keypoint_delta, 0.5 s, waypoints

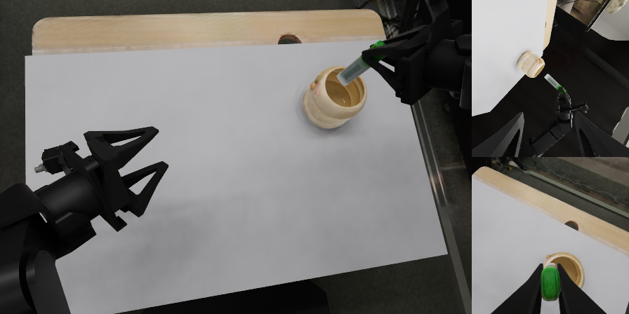R 255 379 246, -44 72 54, 78 2 62, 15. L -50 404 96, 72 32 62, -18 -77 61, 55. Base. Camera 609, 14 97 22, 99 -14 0

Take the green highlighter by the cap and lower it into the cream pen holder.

R517504517521511503498509485 L500500500499497503501504497
